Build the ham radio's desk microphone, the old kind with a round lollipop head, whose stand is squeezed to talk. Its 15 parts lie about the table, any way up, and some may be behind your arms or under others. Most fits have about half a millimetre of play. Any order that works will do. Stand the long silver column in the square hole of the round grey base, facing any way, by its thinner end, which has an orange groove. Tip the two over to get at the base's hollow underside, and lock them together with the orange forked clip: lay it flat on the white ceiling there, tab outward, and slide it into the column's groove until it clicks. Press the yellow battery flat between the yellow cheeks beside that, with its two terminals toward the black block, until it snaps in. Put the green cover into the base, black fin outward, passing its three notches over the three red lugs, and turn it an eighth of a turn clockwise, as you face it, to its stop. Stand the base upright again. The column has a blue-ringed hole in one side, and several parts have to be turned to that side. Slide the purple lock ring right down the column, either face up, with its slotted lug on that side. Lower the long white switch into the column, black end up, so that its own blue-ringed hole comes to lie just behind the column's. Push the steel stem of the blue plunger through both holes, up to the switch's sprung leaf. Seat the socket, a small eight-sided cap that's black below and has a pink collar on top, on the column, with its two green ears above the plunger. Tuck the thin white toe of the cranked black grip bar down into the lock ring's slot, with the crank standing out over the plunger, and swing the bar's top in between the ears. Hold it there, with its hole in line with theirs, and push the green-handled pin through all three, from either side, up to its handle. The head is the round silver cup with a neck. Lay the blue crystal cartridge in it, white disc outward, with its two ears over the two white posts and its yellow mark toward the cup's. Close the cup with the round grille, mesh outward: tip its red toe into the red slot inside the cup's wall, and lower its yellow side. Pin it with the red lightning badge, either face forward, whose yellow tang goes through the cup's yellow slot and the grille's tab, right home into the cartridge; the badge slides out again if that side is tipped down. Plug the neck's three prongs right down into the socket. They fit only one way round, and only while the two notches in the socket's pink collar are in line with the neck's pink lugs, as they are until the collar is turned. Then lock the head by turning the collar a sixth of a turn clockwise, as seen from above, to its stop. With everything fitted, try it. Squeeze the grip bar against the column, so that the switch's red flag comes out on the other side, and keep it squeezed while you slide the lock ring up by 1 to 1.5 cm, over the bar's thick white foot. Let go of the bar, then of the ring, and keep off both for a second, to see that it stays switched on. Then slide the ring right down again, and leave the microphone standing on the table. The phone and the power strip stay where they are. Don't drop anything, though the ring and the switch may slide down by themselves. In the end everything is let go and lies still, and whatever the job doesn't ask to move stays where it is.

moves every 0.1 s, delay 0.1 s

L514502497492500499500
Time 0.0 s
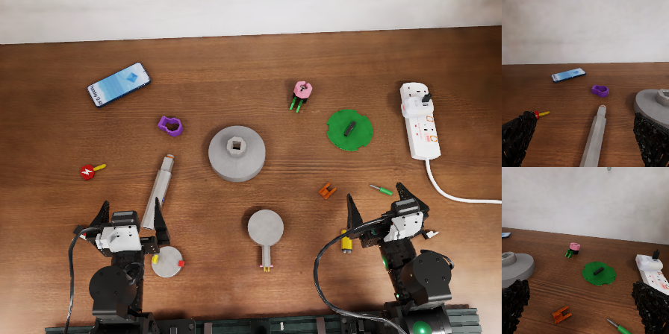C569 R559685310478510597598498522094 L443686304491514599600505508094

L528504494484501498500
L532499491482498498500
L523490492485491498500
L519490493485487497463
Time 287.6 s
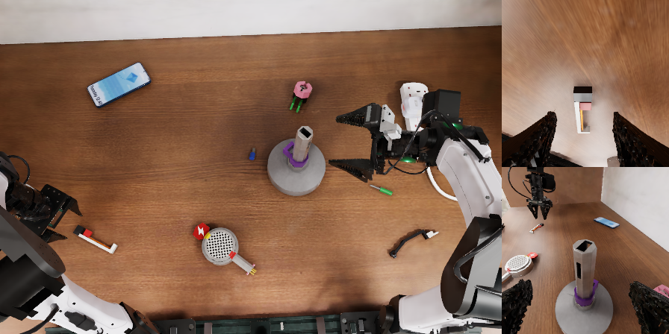C569 R540678333406526521522500598088 L401718298523597489545499589056

L505516495
L505515495
L504513496
L503512497
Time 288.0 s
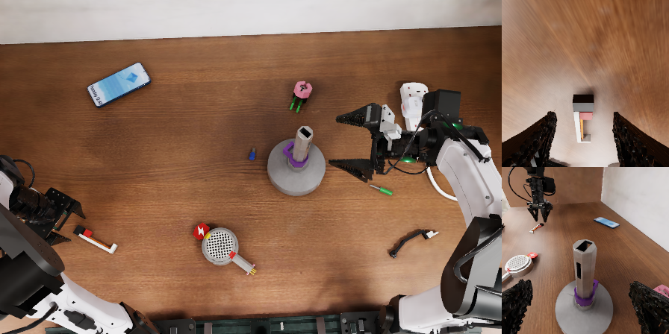C569 R540678333406526521522500598088 L402722298523597489545499589056

L503511497
L503511497
L503511497
L503510497
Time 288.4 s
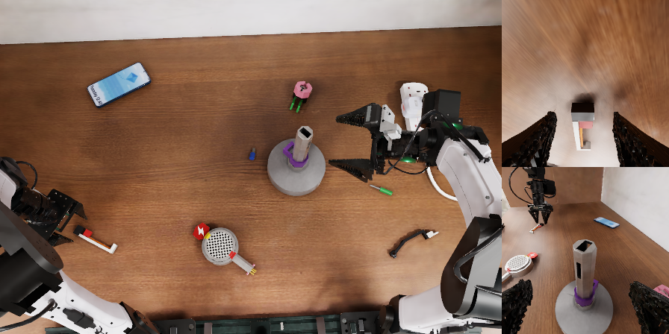C569 R540678333406526521522500598088 L402725298522597489545499589056

L503507497
L503505497
L503504497
L503504498
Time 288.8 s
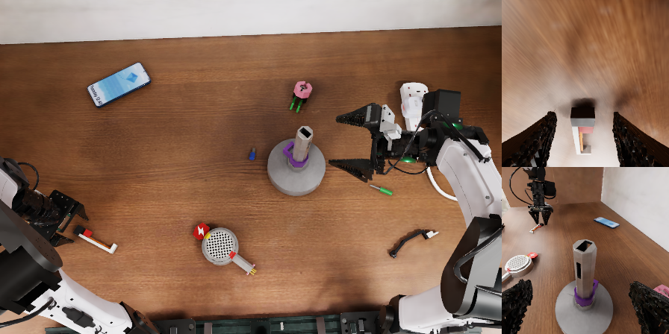C569 R540678333406526521522500598088 L402726298523597489545499589056

L503503498
L502503498
L501502499
hold
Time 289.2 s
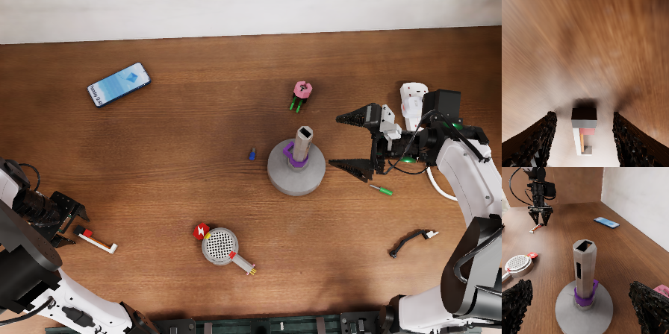C569 R540678333406526521522500598088 L402727297524596488545500590056

hold
hold
L500500500500500500460
L500500500500500500460
L500500500500500500474
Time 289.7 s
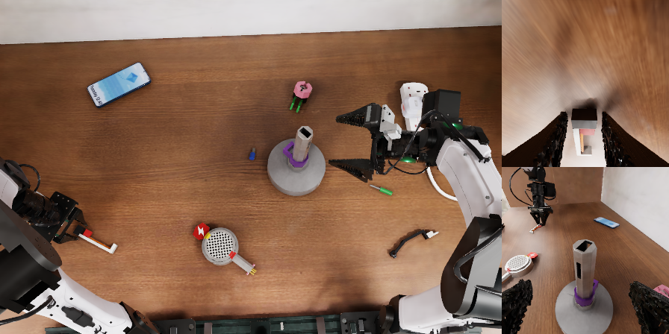C569 R540678333406526521522500598088 L402727297524596489544500590028

L500500500500500500489
L500500500499500500489
L500500500499500500489
hold
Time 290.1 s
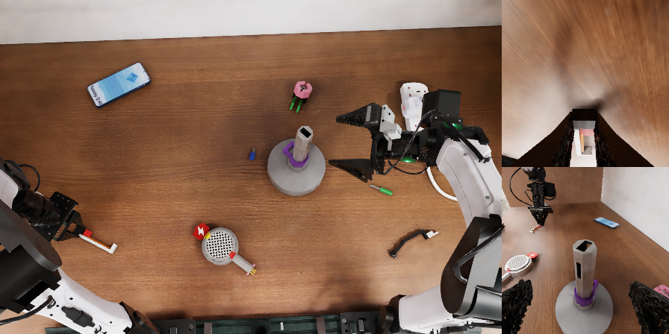C569 R540678333406526521522500598088 L402727297524596488544500590021

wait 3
R501500500 L500486506503502502490
R501499500 L501472511506503504490
R502499500 L500461515508504505490
R502499500 L511456516512507506490
R502499501 L521457516515510506490
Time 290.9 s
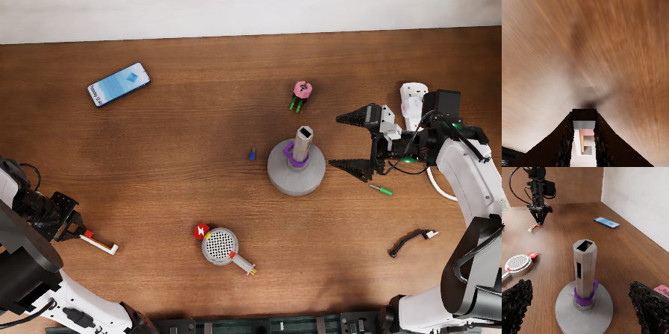C569 R540678333406526521521500598088 L404723297524596488545500589021

R501498501 L532463509515511503490
R501498501 L539469507515512500490
R501498501 L540469510517513500490
R501498501 L534470512517512501490
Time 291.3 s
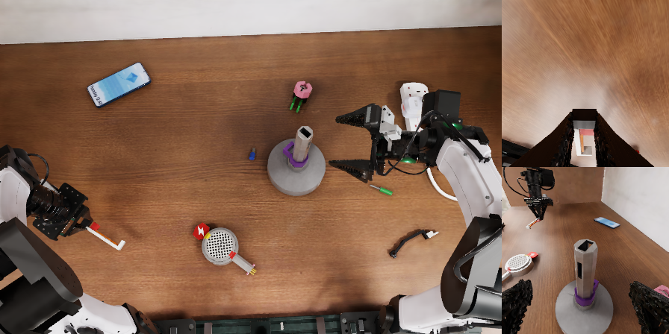C569 R540678332406526521521500598088 L412714299520598497554492584021

R501498501 L535469514518513501490
L537469513518513501490
L535472511516512501490
L535471511517513501490
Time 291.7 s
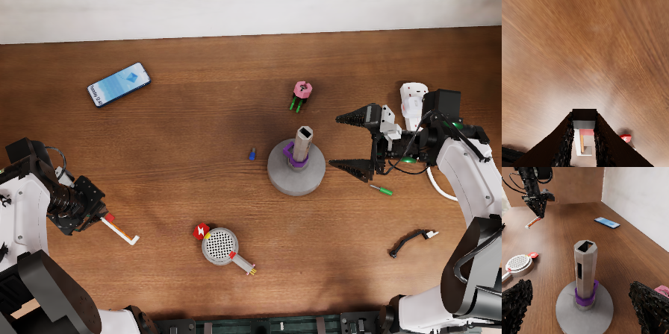C569 R540678332406526521521500598088 L422707303518598509564482575021

L537470512518513501490
L534472510516512501490
L536471510517512500490
L537471509517512500490
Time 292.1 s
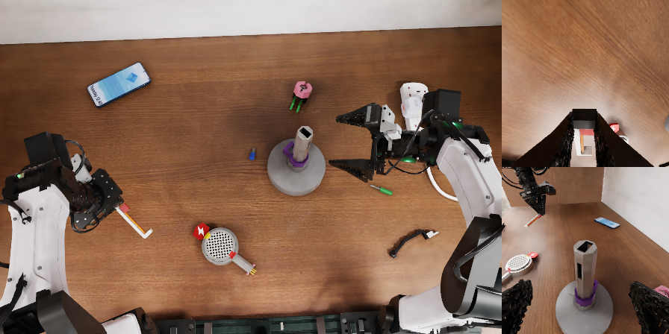C569 R540677333406526521521500598088 L432700307517596521573473563021

L535474507515511500490
L536472508516511500490
L538472508517511500490
L534474505515510500490
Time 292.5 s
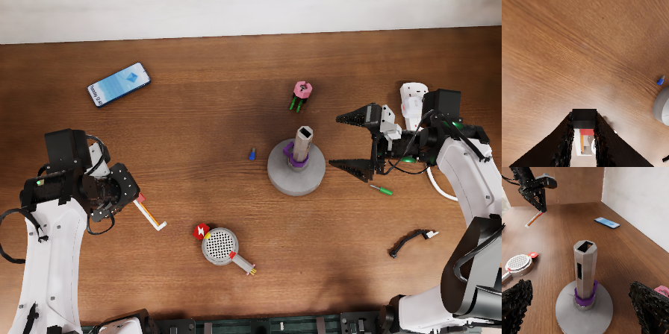C569 R540677333406526521521500598088 L442693312518593533581467549021

L535473505515510500490
L536473506516511500490
L532475504515510501490
L531474504515510501490
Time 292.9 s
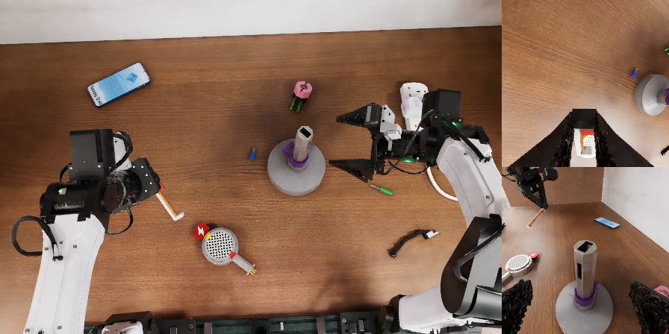C569 R540677333406526521521500598088 L454687315522587544586461533021

L531472505516510502490
L529472505515510502490
L530470505516510502490
L531466507518510502490
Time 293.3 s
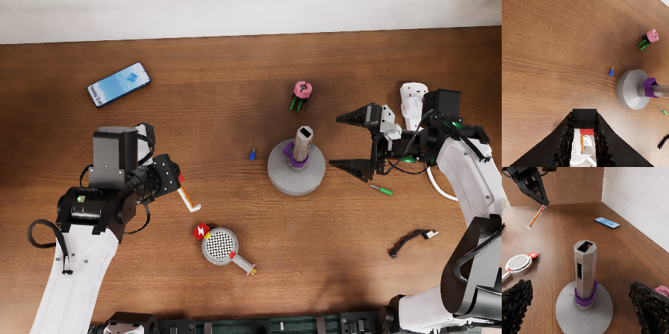C569 R540677333406526521521500598088 L464681318527581552589459517021

L529465507518509502490
L530466507517509502490
L533467510518510503490
L528469509516509502490
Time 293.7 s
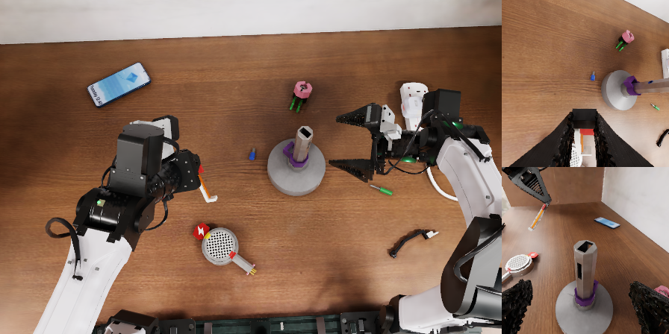C569 R540677333406526521521500598088 L475676322532574559591459501021

L528468509517510503490
L531465510518511503490
L529466509517511503490
L529464509518511503490
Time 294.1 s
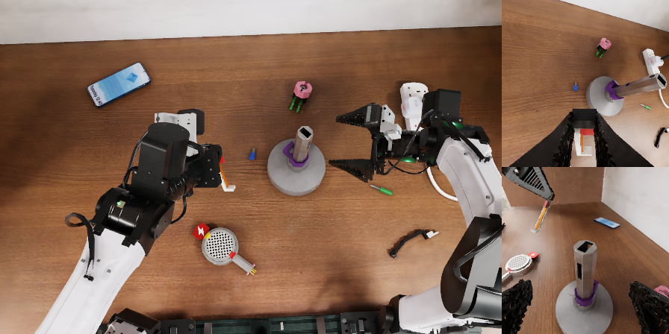C569 R540677333406526521521500598088 L485671325538566565591461486021

L532463509520512503490
L529465507518511503490
L530465507518511503490
L532462509520512503490
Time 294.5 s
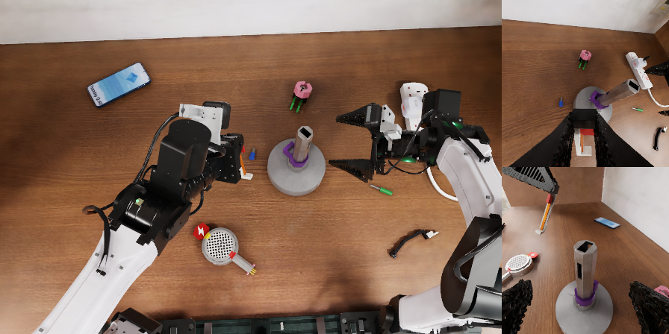C569 R540677333406526521521500598088 L495665328544557569589466471021

L529464507518511503490
L530464506518511504490
L533462507520512503490
L529463506519511502490
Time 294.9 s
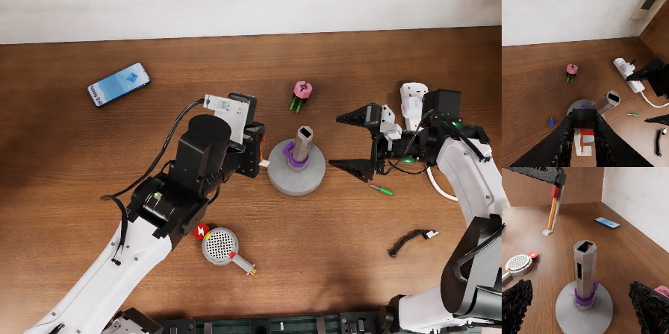C569 R540677333406526521521500598088 L506660331551548571586474457021

L530465505519512503490
L532464506519513503490
L531464504518512503490
L528468502517511503490
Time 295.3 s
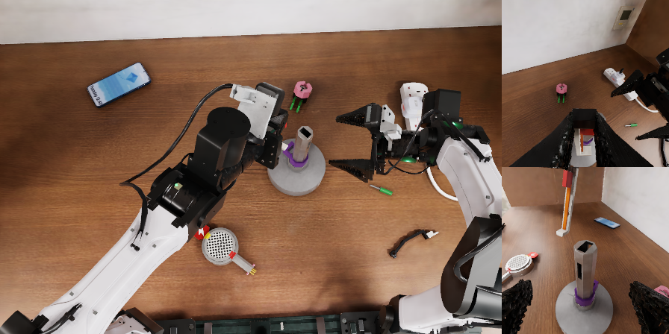C569 R540677333406526521521500598088 L515655335557539572582483445021

L526469500516511501490
L524471500515511501490
L521473499513510501490
L519473497512509500490
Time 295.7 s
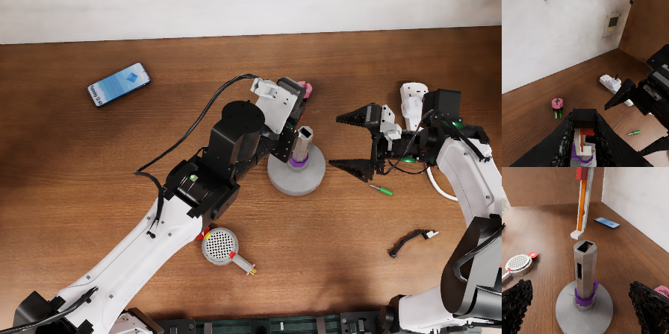C569 R540677333406526521521500598088 L522652338562533571577492437021

L515473496511508499490
L511478494509506499490
L508482494508505499490
L507486493507505499490
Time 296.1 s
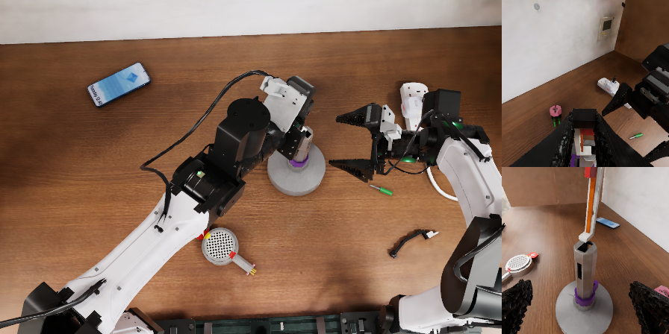C569 R540677333406526520521500598088 L525651339564530571575496434021

L506491493505504499490
L505497492504504500490
L505499492503504501490
L504500492502504501490
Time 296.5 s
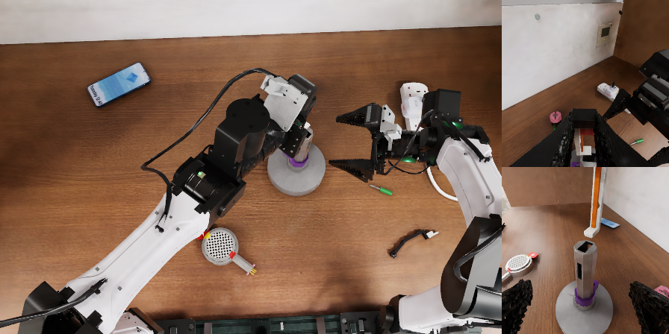C569 R540677333406526520521500598088 L526649339565527571574497433021

L504497492502504501490
L504496491503504501490
L504496491503504500490
L504496491502504500490
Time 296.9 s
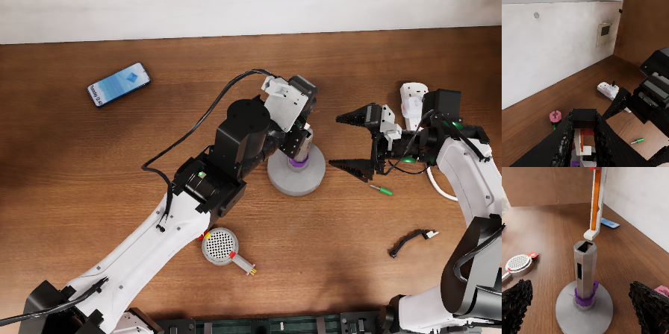C569 R540677333406526520521500598088 L526650339565527571574497433021

L503495492502503500490
L501493494
L499494496
L498493497
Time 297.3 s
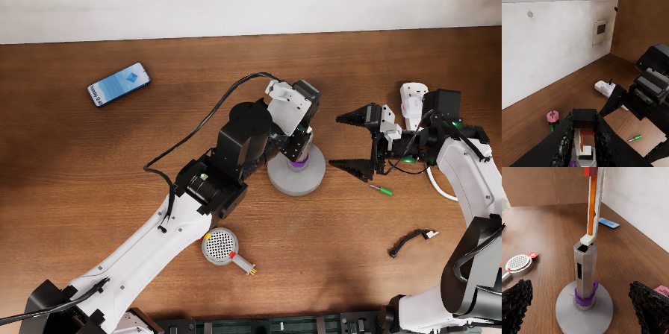C569 R540677333406526520521500598088 L527651338567527569572498431021

L498492498
L498492498
L499494499
L499497500
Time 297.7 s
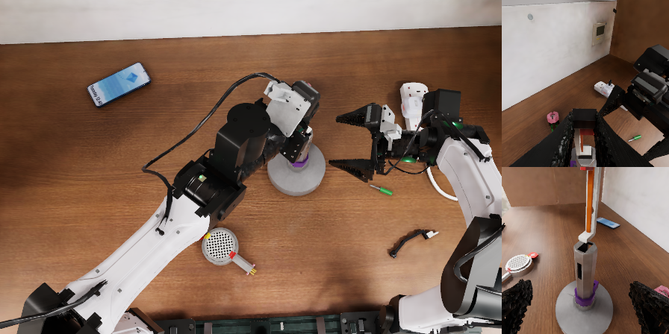C569 R540677333406526520521500598088 L527650337567526569572499431021

hold
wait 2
L501502500
L501505500
L501509499
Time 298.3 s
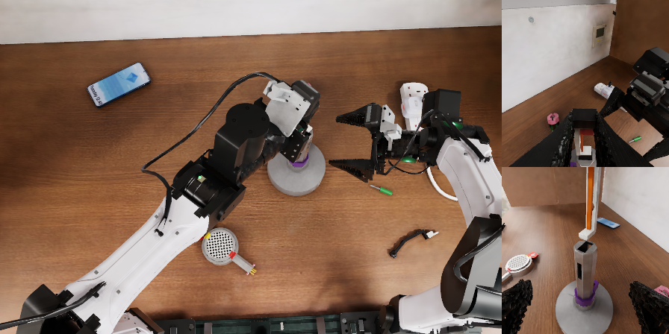C569 R540677333406526520521500598088 L527649337568525569572499430021

L501511498
L501509499
L500505500
L499503501
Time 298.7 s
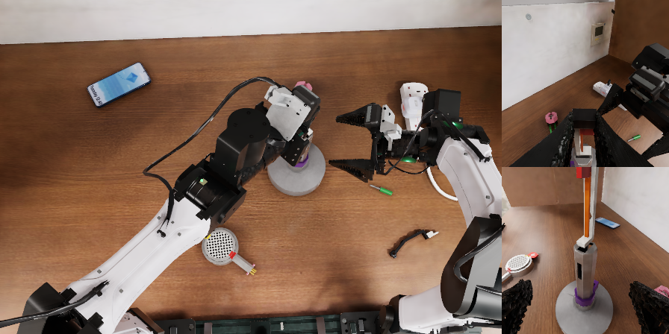C569 R540677333406526520521500598088 L527651336568525569571499430021

L499503501
L499503501
L499502501
L499502501
L499501501
L500501501
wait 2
L500501501
L499502501
L500503501
L500504502499500501490
L500505502
L501506502
L501508502
L501509503498500502490
L501510503498500502490
L502511503498500502490
L502512504497500502490
L502514504497500503490
L502513504497500503490
L502513504497500502490
L502512504498500502490
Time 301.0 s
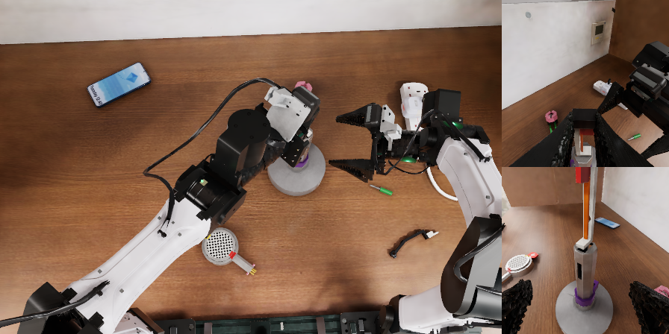C569 R540677333406526520521500598088 L527652336568526569572499430021

L502512504
L502512504
L502512504498500502490
L502510504
L501506503
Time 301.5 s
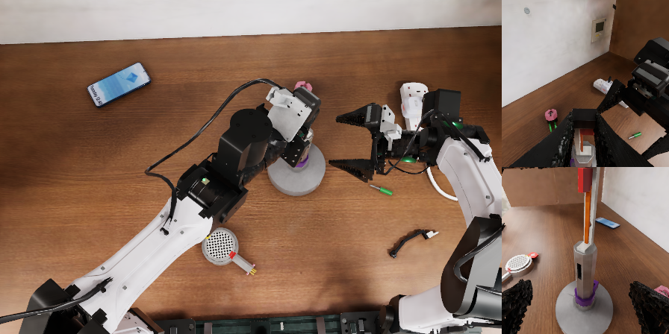C569 R540677333406526520521500598088 L528654336567528569572499430021

L500502501
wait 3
L500501500
L499502500
L499505499501500500490
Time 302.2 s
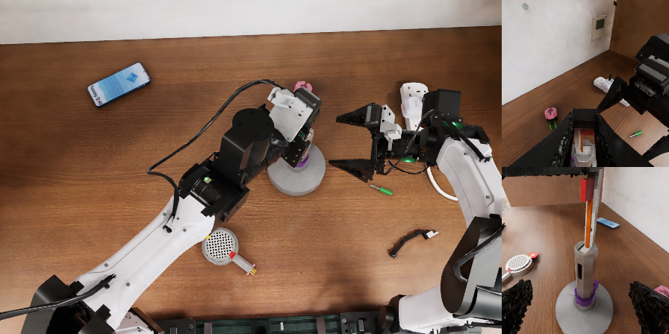C569 R540677333406526520521500598088 L528655337567528568572499430021

L499508499501500500490
L499511499
L499512499
L500513499
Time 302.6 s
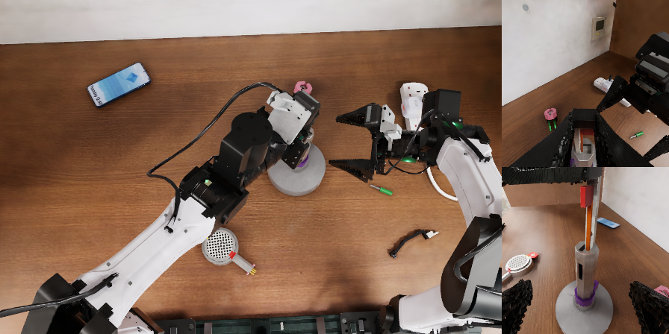C569 R540677333406526520521500598088 L528657337567527569572499430021

L500515499
L500516500
L500517500
L500519500
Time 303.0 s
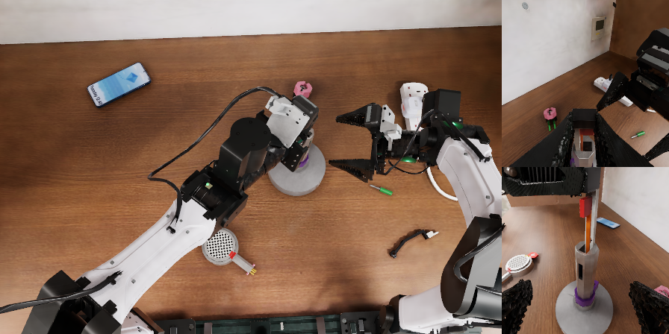C569 R540677333406526520521500598088 L528659336568525569572499430021

L500522500
L500526500498500502490
L500529500497500503490
L500532500496500504490
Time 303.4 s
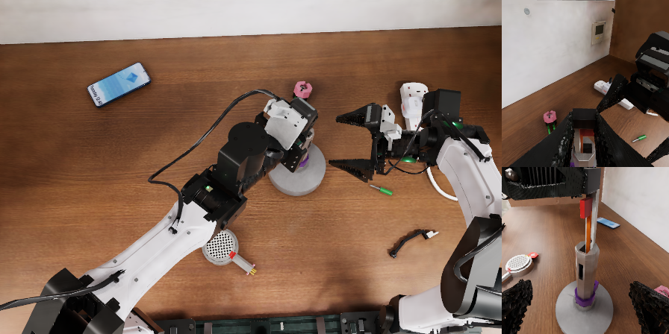C569 R540677333406526520521500598088 L528659337568521570571500430021

L500534500495500504490
L499522499497500502490
L499518498497500502490
L499518499497500502490
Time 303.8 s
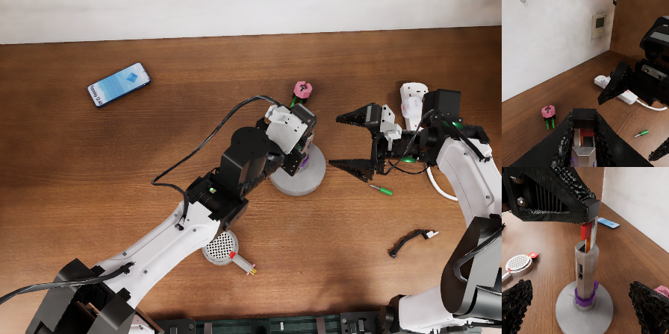C569 R540677333406526520521500598088 L528665337568524569571500430021

L499519499497500502490
L499520499497500502490
L499520499497500502490
L498519499497500502490
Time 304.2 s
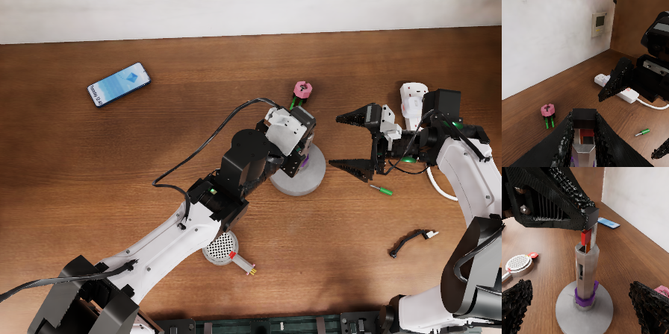C569 R540677333406526520521500598088 L528667337568524569571500430021

L498517499497500502490
L499515499498500502490
L499513499498500502490
L498512499497500502490
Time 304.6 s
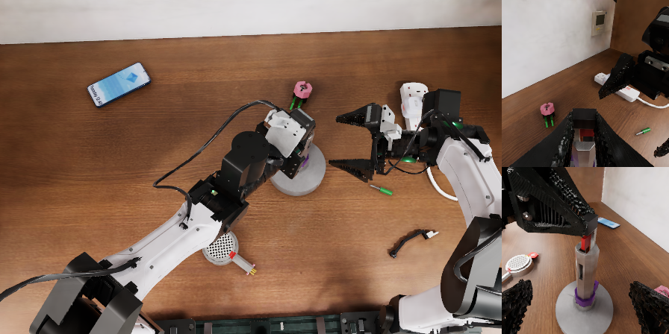C569 R540677333406526520521500598088 L528669337568524569571500430021

L498511499498500502490
L499511499498500502490
L499511498498500502490
L499510499498500502490
